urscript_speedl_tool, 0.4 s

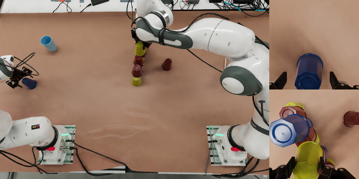R 22 841 579, -6 100 -3, 77 3 -63, 55. L -741 995 408, 0 100 0, 64 0 77, 88. Camera 1048, -2 94 33, 100 2 0

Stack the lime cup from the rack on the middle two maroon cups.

speedl(in_tool([-0.005, 0.001, -0.002, -0.02, -0.02, 0.00]), a=5) # right
rq_move(0) # right
speedl(in_tool([0.000, 0.000, -0.002, 0.00, 0.00, 0.00]), a=5) # left
rq_move(168) # left
